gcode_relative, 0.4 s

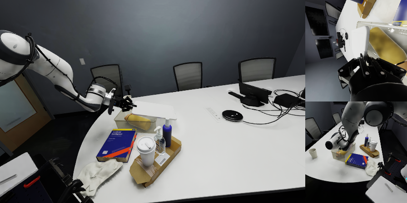R 739 82 167, 52 -72 -46, -27 37 -89, 17. Camera 205 -480 590, 72 52 -46, 54 -84 -11

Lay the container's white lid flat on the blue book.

G91 G1 X-22.1 Y25.0 Z39.1 A-7.2 B-5.2 C0.1 S0.4
